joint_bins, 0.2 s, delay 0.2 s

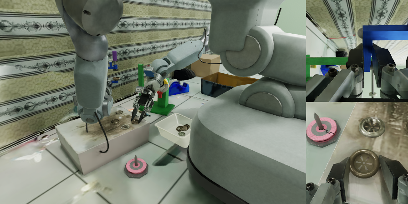R joints -27 80 -52 64 14 -5 -40, 295 231 116, -20 74 -64, 97 26 0, 36. L joints 36 -35 52 -65 -137 14 60, 483 226 251, 71 -71 -1, 0 -1 100, 10. Camera -261 684 518, 64 -65 -40, -71 -70 0

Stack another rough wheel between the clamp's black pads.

137 122 132 135 132 124 119 64 128 128 128 128 128 128 128 0
